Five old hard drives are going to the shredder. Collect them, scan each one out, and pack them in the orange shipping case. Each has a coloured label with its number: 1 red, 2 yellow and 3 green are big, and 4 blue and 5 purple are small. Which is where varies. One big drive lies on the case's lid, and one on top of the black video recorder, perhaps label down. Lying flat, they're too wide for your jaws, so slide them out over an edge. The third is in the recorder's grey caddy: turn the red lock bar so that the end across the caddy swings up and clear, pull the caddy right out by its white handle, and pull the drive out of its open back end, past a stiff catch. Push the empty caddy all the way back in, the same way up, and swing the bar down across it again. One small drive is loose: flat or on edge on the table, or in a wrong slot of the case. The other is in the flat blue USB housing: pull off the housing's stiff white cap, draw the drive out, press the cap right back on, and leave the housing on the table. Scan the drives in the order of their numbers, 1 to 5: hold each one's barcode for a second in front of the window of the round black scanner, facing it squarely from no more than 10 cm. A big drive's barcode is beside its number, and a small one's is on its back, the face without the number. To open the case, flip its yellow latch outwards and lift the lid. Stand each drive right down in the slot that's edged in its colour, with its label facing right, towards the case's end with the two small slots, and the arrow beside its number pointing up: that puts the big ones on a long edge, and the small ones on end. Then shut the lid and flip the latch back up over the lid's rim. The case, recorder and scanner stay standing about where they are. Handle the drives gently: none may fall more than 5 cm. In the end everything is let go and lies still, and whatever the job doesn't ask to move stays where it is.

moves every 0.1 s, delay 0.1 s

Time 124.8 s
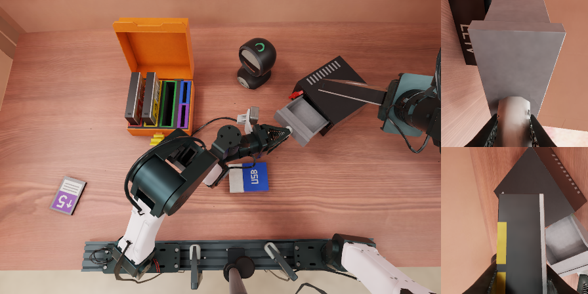C572 R583623309510578562488562423026 L546674309595507532506400504022

L501514501498503501490
L499515504498504502490
L499514502498504502490
L500514504498505502490
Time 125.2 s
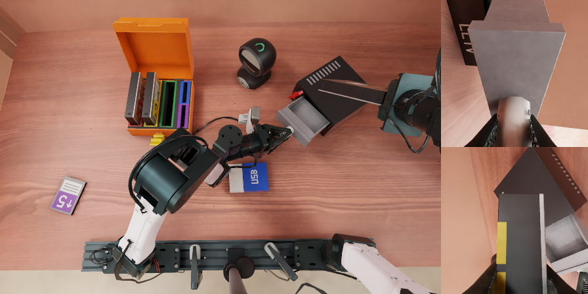C572 R583623309510578562488562423026 L546674310595506530506400503022

L500500500500500500490
L500500500
hold
hold
